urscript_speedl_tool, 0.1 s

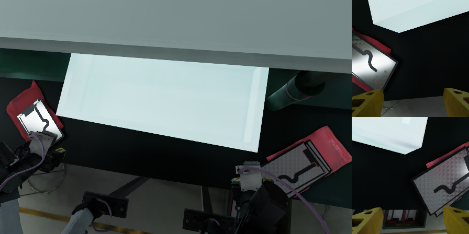R 170 633 -126, 28 89 36, 94 -32 6, 60. L -531 634 -24, -14 89 43, 88 31 -35, 59. Camera 840, -11 99 13, 99 12 0

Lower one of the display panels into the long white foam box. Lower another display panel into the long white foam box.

speedl(in_tool([-0.086, 0.006, 0.084, -0.25, -0.08, -0.37]), a=5) # right
rq_move(119) # right
speedl(in_tool([-0.101, -0.043, 0.101, 0.22, -0.06, 0.39]), a=5) # left
rq_move(125) # left
